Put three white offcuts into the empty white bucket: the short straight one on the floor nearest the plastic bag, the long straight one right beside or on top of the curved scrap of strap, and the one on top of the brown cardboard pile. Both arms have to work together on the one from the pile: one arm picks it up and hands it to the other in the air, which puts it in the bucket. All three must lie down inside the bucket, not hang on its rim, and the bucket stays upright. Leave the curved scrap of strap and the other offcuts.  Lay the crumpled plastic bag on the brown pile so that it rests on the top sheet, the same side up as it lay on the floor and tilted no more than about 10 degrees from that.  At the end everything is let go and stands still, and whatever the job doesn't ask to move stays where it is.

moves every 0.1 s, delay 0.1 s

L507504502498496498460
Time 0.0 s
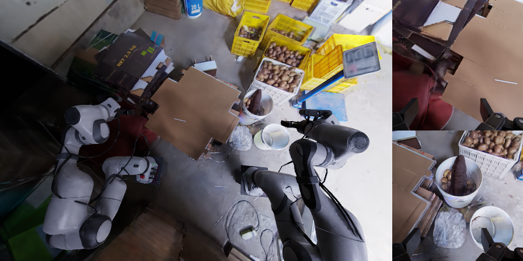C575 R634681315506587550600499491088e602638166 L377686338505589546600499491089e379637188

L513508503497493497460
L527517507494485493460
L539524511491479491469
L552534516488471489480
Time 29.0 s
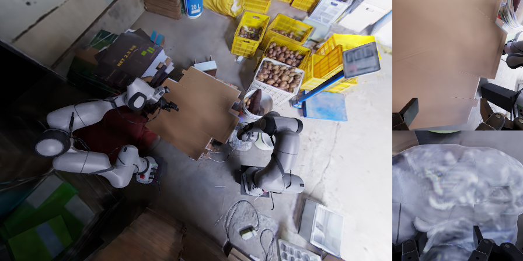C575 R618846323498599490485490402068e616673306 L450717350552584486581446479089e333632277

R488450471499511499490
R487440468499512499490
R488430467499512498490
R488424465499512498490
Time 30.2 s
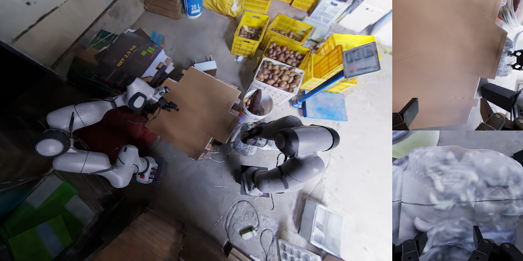C575 R612791308501600490460491409068e607624269 L450717350552584486581446479089e333632277

R478400479499508502490
R477402483499508503490
R473406492500505503490
R470410500500503502490e535497400
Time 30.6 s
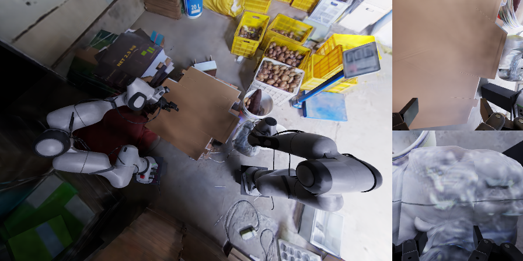C575 R607761307500599490456491411068e614611235 L450717350552584486581446479089e333632277

R461424511500500502490e523501438
R452436522500497501490
R444457533499494501490
R437474541497492501490
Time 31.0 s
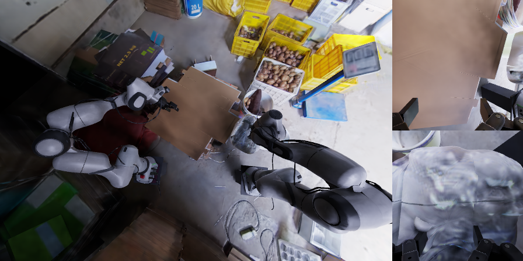C575 R597743314499600494460494408068e617610223 L450717350552584486581446479089e333632277

R432491545495491501490
R430504549494491501490
R430512551494491500490
R430516552494491500490
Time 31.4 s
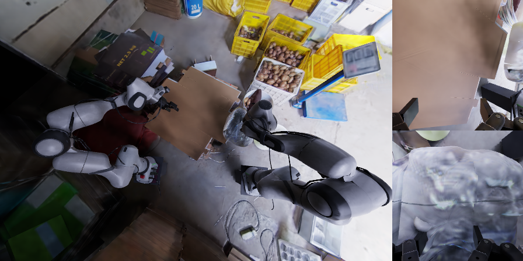C575 R578740328498600494470494405068e611611235 L450717350552584486581446479089e333632277

R428516553495491500490
R427514553495492501490
R426512551495493501490
R427509549495494501490
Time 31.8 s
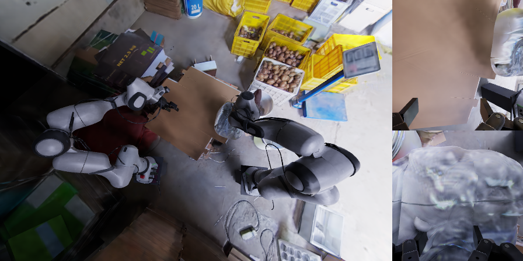C575 R559744344499600494478494403068e598615252 L450717350552584486581446479089e333632277

R427508546495495501490
R428507544495495501490
R430510540495496501490
R433514536495497501490
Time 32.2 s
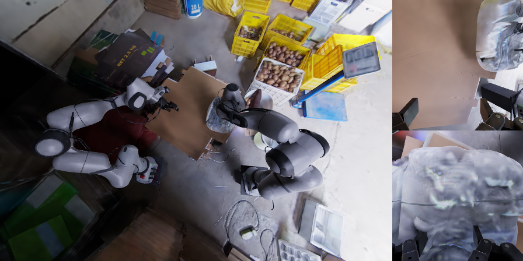C575 R540746358499600493484493401068e587624266 L450717350552584486581446479089e333632277

R443523528496499500490
R452531521496500500490
R465536511496502500490
R474537504496503500490
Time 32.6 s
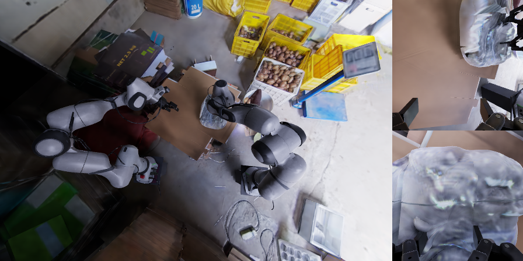C575 R528754366499600493488493401068e579633275 L450717350552584486581446479089e333632277

R482530500496503500490
R485523499498503501490
R486511499499503502490
R486504498499503502490
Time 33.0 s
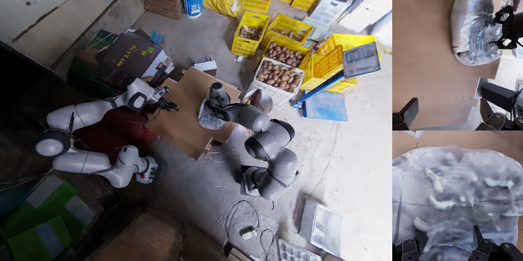C575 R527763367501599490488490401068e576639279 L450717350552584486581446479089e333632277

R486501498499503502521
R486501498499503502521
R486499498499503502521
R487497498499503502513
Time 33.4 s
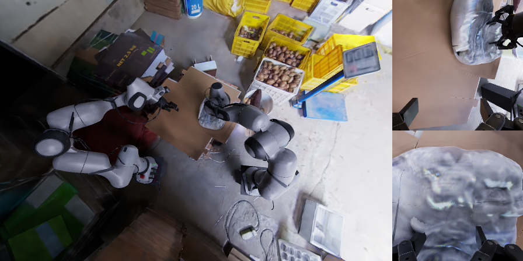C575 R526763367500599490487490401084e576639280 L450717350552584486581446479089e333632277

R489489497499503501500
R491481497
R492469495
R494459492
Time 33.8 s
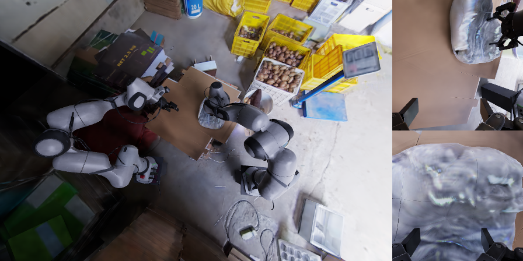C575 R524761369499600491487491401088e576639279 L450717350552584486581446479089e333632277

R497453489
R498450488
R500459488
R501469488
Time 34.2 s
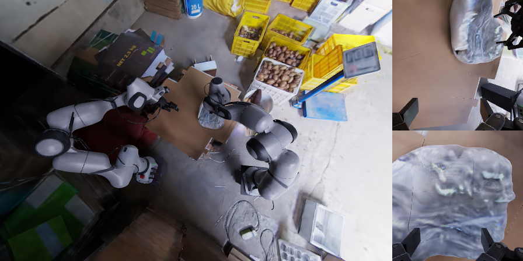C575 R523749369498600491486491401088e577636277 L450717350552584486581446479089e333632277

R502481488
R503489488498501498500
R503493489498501498500
R503494489498501498500
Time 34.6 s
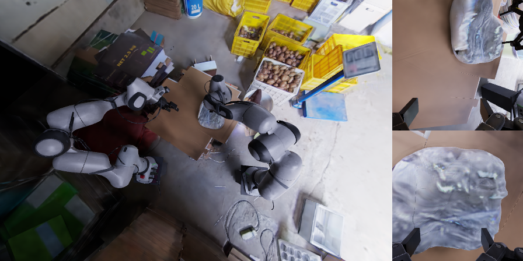C575 R523746369497600491486491401088e578635276 L450717350552584486581446479089e333632277

R503494489498501498500
R503494489498501498500
R502494490
R502494492
R502496495
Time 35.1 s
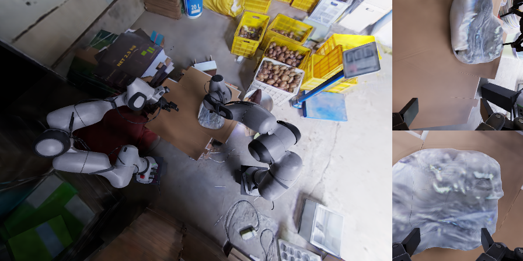C575 R523745367498599490486489402088e578634275 L450717350552584486581446479089e333632277

R503498497
R503501498
R502502499
R501502500
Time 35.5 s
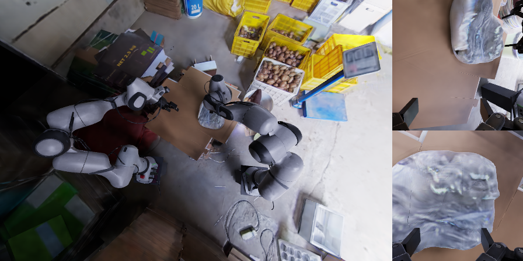C575 R524744366499599489485489402088e578633275 L450717350552584486581446479089e333632277

hold
R499500502
R499500502
R499500502
R499500502
R498500502
R499500502
R499500502
R505499496500499499500
R512498490501498498500
R526494477500498498500
